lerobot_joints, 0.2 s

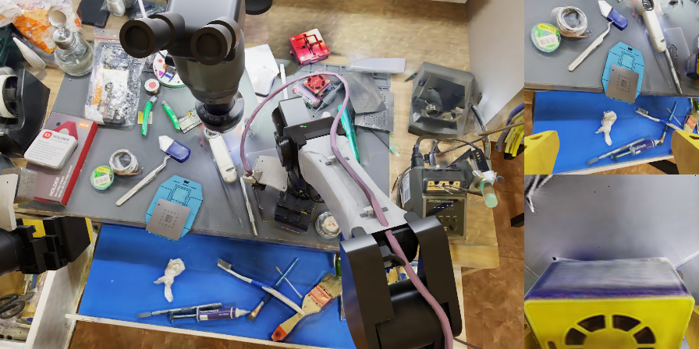R joints 23 128 95 -58 1 -54, 386 -73 12, -1 -3 -100, 97 -23 0, 77. L joints 33 64 51 -56 37 17, 247 269 176, 56 -35 -75, 1 -90 44, 75. Camera 128 -30 761, 37 5 -93, 12 -99 0
{"right_j1.pos": 22.9, "right_j2.pos": 128.0, "right_j3.pos": 94.8, "right_j4.pos": -57.8, "right_j5.pos": 1.0, "right_j6.pos": -54.1, "right_grip.pos": 82, "left_j1.pos": 32.6, "left_j2.pos": 64.0, "left_j3.pos": 51.3, "left_j4.pos": -56.5, "left_j5.pos": 36.9, "left_j6.pos": 16.6, "left_grip.pos": 79}

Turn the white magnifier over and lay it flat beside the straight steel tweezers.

{"right_j1.pos": 23.2, "right_j2.pos": 126.9, "right_j3.pos": 94.2, "right_j4.pos": -58.0, "right_j5.pos": 0.0, "right_j6.pos": -54.8, "right_grip.pos": 82, "left_j1.pos": 32.6, "left_j2.pos": 64.0, "left_j3.pos": 51.3, "left_j4.pos": -56.5, "left_j5.pos": 36.9, "left_j6.pos": 16.6, "left_grip.pos": 79}
